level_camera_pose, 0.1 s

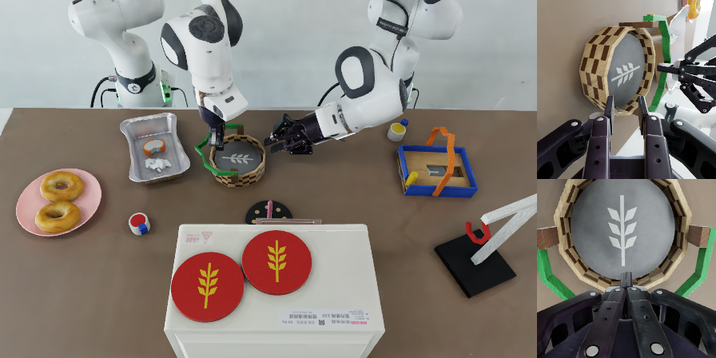R -102 814 704, 1 100 1, -7 1 -100, 0. L 32 802 702, -80 59 9, -59 -81 7, 28. Camera 887, 2 80 59, 100 -3 0
R475704426501600501493501400000 L508701425420559509441419507028

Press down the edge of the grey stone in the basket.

R474703426500600500493500400000 L507698425419558506442419504027
